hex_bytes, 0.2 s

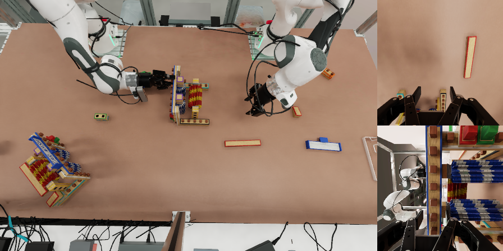R -72 759 493, 100 0 0, 0 100 0, 54. L 280 766 354, -30 96 -1, -4 -2 -100, 69. Camera 935, 0 95 32, 100 0 0

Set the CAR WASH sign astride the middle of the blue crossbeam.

80080080080080080063A8FC8587D87FB82380335D
